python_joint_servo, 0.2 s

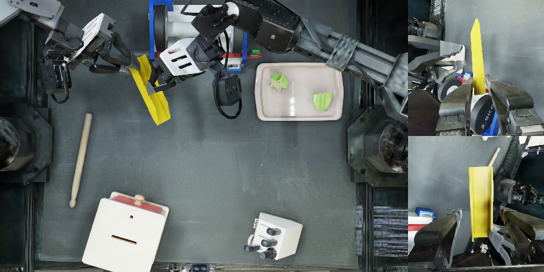R joints -28 22 -13 46 65 -166, 118 75 208, -43 57 -70, -40 58 71, 56. L joints 52 -9 32 -58 67 162, 150 133 209, -37 -71 -60, -21 69 -69, 17. Camera -1 1 854, 3 -1 -100, 1 -100 1
right.servo_j([-0.489, 0.379, -0.230, 0.806, 1.137, -2.903])
right.gripper.move(0.056)
left.servo_j([0.902, -0.163, 0.561, -1.004, 1.171, 2.821])
left.gripper.move(0.017)

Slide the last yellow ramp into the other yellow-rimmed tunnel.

right.servo_j([-0.539, 0.232, -0.189, 0.743, 1.252, -2.850])
right.gripper.move(0.057)
left.gripper.move(0.004)
